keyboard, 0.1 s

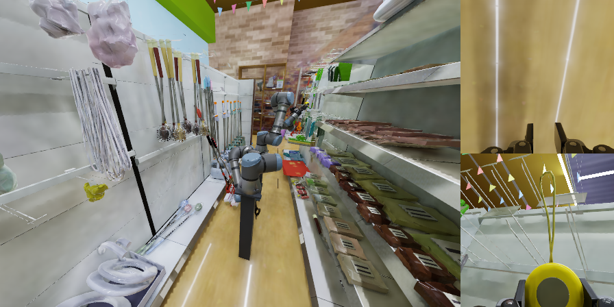R 863 40 1621, 72 -66 22, 7 -25 -97, 53. L 231 1027 960, 16 95 -26, 96 -22 -20, 24. Camera 1093, 0 37 93, 100 0 0

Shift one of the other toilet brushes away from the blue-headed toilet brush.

R> a11 f3 s26 k1 q1 j1 x41 L> a28 r3 w1 e1 j1
